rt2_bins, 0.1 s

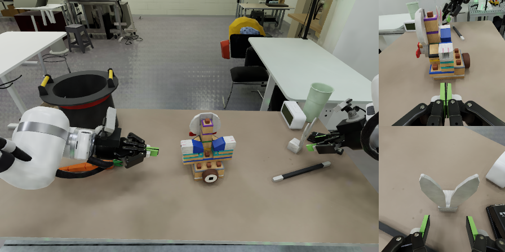R 468 -437 65, 54 45 -71, 64 -77 0, 57. L 388 105 102, 13 -95 -28, -99 -14 0, 0. Camera -64 7 562, 78 -1 -62, -1 -100 1

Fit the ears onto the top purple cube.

0 128 128 128 128 128 128 81 127 128 128 128 129 127 255
